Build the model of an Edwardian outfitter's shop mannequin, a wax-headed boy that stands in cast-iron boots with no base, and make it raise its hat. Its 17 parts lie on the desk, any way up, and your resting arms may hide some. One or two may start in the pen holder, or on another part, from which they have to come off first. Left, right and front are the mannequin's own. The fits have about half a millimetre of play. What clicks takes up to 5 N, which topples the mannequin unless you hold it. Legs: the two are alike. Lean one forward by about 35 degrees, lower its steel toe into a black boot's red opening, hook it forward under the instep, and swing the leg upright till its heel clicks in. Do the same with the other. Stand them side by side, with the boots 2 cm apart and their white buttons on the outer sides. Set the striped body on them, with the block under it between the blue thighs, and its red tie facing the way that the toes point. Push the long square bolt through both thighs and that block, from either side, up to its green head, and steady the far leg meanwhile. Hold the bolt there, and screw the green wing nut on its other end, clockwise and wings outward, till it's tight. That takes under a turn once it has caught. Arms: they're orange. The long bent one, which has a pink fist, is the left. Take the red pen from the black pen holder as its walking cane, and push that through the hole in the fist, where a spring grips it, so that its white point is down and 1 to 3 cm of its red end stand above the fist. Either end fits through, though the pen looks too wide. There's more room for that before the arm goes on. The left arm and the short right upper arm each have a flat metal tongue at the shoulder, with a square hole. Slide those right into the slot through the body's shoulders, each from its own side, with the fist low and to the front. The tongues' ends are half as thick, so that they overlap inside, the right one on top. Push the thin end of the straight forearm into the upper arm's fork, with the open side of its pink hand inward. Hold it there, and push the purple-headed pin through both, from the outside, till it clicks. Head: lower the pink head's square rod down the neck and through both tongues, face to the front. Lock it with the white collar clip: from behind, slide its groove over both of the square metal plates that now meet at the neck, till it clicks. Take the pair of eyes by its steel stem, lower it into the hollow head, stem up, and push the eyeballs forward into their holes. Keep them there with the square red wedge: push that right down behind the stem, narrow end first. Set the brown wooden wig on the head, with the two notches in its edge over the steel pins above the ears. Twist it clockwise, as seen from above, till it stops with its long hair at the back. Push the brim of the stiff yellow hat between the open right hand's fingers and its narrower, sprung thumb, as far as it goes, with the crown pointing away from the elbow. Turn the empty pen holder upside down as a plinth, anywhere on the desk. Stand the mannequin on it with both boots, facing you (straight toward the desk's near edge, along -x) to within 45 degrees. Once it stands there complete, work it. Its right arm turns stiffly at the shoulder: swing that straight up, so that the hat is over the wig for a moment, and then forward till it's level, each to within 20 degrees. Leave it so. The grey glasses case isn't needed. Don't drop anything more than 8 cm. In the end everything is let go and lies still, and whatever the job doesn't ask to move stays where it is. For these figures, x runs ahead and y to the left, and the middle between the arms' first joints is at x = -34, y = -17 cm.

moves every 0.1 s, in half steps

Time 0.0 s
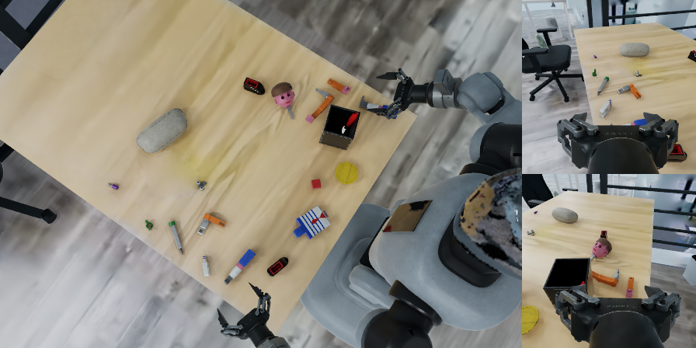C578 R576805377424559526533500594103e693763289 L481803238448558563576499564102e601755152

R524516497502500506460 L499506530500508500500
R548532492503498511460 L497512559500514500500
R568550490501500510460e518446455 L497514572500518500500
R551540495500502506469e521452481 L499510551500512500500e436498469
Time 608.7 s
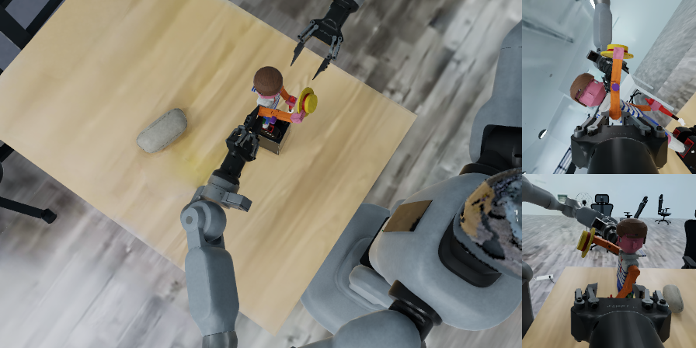C578 R524758369448539424418500557063e631683390 L502758347543498590546587480021e484745189

L498500501516500531490
L498500501514500533490
L500500500516500533490
L500500500516500531490
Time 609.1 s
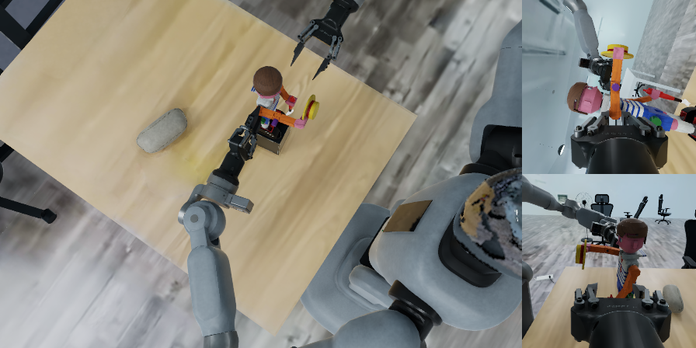C578 R524758369448539424418500557063e631683390 L501758347543498590523597491021e485747189

L500500500516500531490
L500500500508500519490
hold
hold
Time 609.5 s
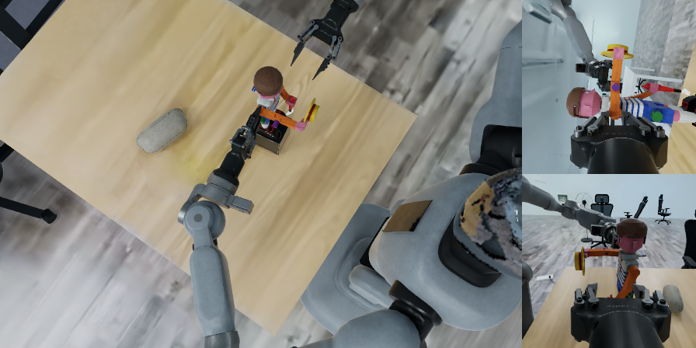C578 R524758369448539424418500557063e631683390 L502759347543498590512599496021e485748189

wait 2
L498500501500500500521
L498500501500500500521
L498500499500500500518
L500500500500500500506
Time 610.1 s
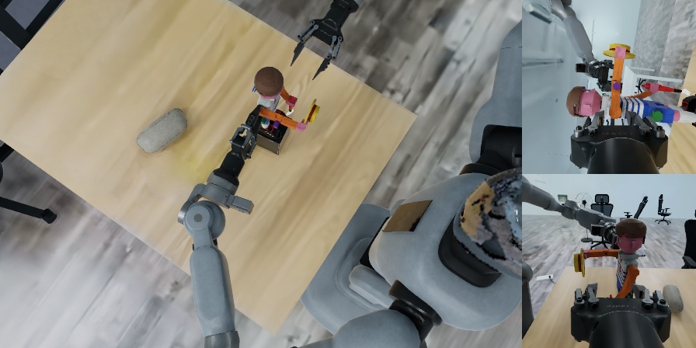C578 R524758369448539424418500557063e631683390 L502759347543498590512599496040e485748189

L500500500
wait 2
L492500488
L487500477
L480502460
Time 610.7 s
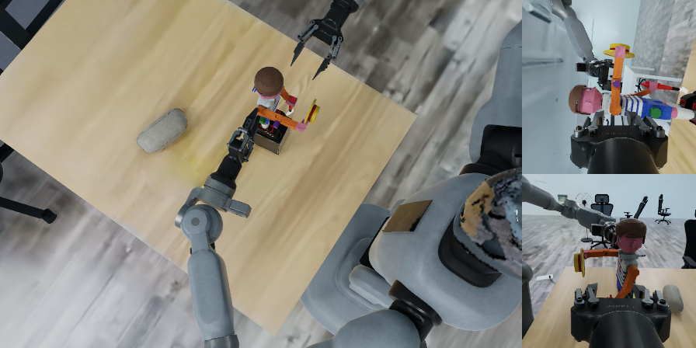C578 R524758369448539424418500557063e631683390 L499758344543498590512599496041e486747187

L480502454
L483502463
L489500472
L492500473
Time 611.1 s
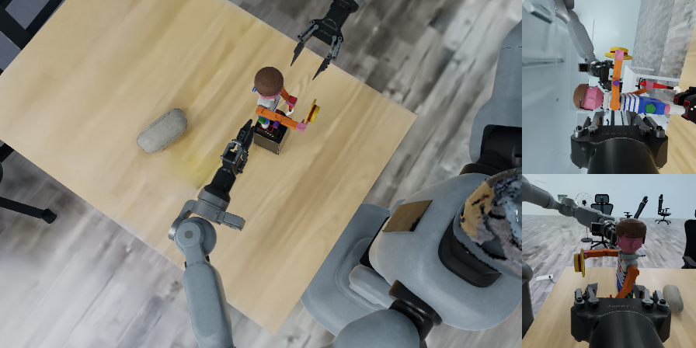C578 R524758369448539424418500557063e631683390 L496758337543498590512599496041e487744181

L490502474
L492502480
L495502483e499480490
L496500487e497478490
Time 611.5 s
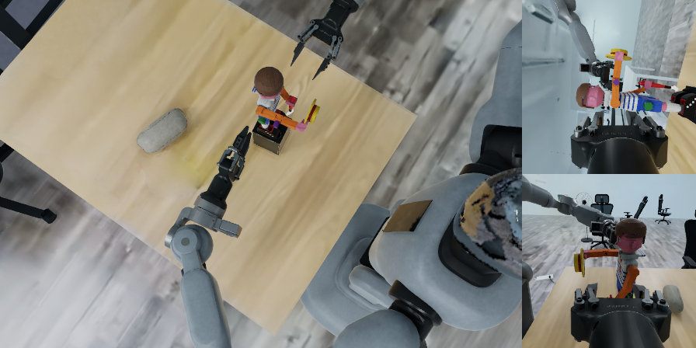C578 R524758369448539424418500557063e631683390 L494758333543498590512599496041e488742178

L496502487
L498502486
L496502487
L499502490
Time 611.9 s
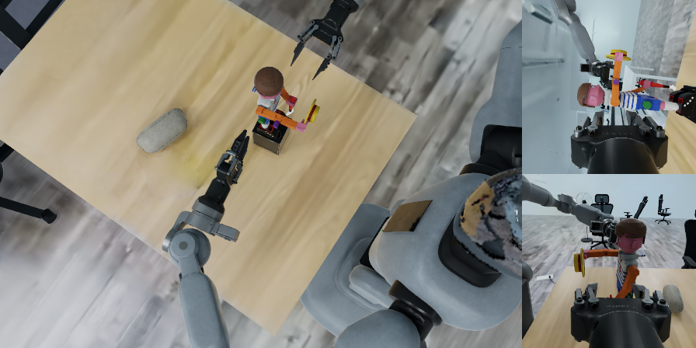C578 R524758369448539424418500557063e631683390 L493758331543498590512599496041e488740177

L500502494
L501502498
hold
hold
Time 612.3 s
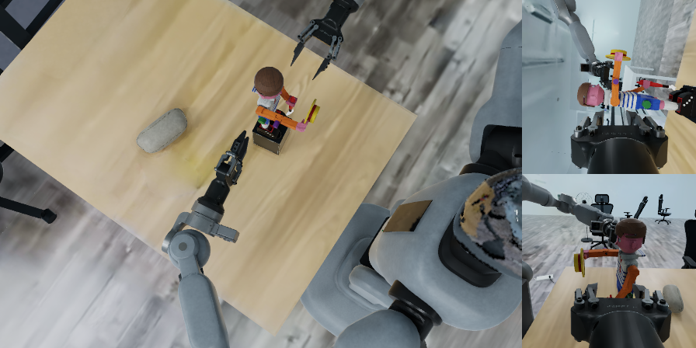C578 R524758369448539424418500557063e631683390 L493758331543498590512599496041e488740177

hold
hold
hold
hold
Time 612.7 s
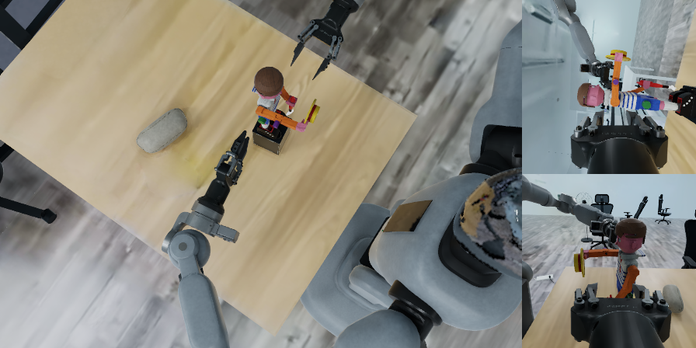C578 R524758369448539424418500557063e631683390 L493758331543498590512599496041e488740177

hold
hold
hold
hold
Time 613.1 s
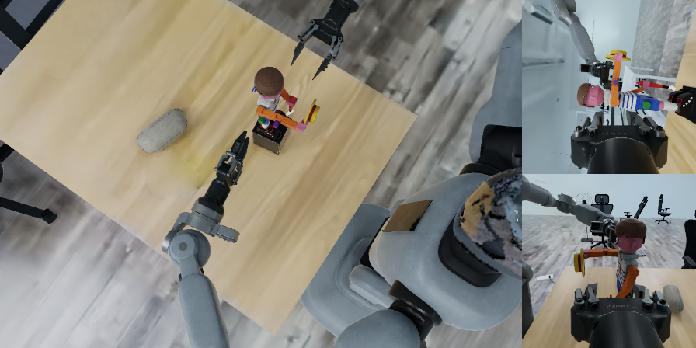C578 R524758369448539424418500557063e631683390 L493758330543498590512599496041e488740177

done
